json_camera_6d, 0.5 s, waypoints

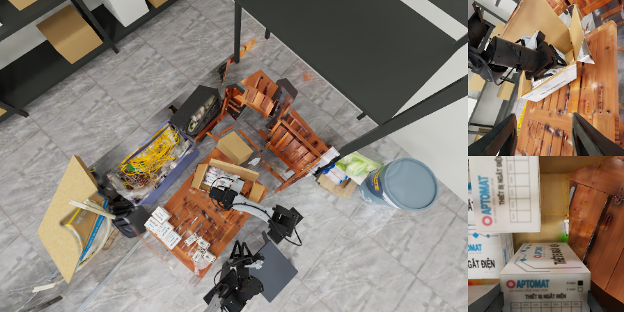R -1 206 1181, 9 1 100, 93 35 -9, 50. L 31 402 991, -7 -84 53, 60 39 70, 50. Camera 1255, 0 -24 -97
{"right": {"position": [-0.001, 0.206, 1.181], "rotation": [0.348, -0.937, -0.024, 0.933, 0.349, -0.089], "gripper": 0.050}, "left": {"position": [0.031, 0.402, 0.991], "rotation": [0.798, -0.365, -0.479, 0.598, 0.391, 0.699], "gripper": 0.050}}

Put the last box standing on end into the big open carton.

{"right": {"position": [-0.003, 0.213, 1.191], "rotation": [0.326, -0.945, -0.026, 0.938, 0.327, -0.115], "gripper": 0.036}, "left": {"position": [0.031, 0.402, 0.991], "rotation": [0.798, -0.365, -0.479, 0.598, 0.391, 0.699], "gripper": 0.050}}
